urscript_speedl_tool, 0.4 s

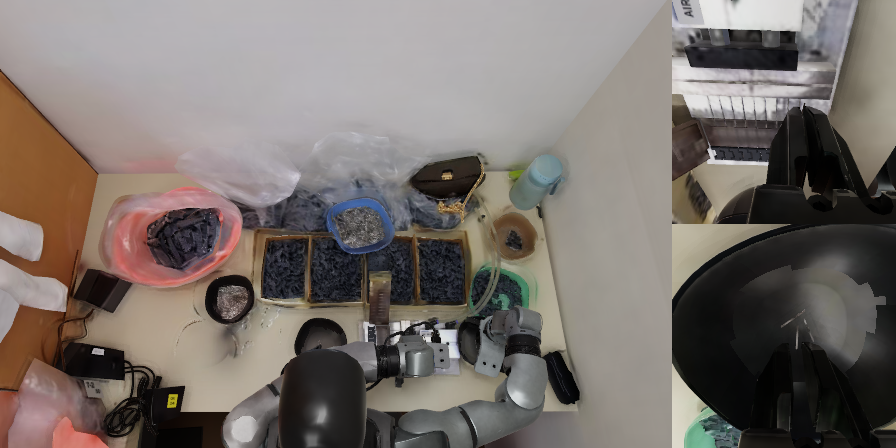R 334 1105 180, 0 100 0, -95 0 31, 8. L 142 1089 129, -1 100 0, 1 0 -100, 2. Camera 1120, 0 92 39, 100 0 0

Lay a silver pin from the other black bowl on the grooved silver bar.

speedl(in_tool([0.003, 0.003, 0.001, 0.00, 0.00, 0.00]), a=5) # right
rq_move(231) # right
speedl(in_tool([-0.001, -0.004, 0.007, 0.00, 0.00, 0.00]), a=5) # left
rq_move(255) # left
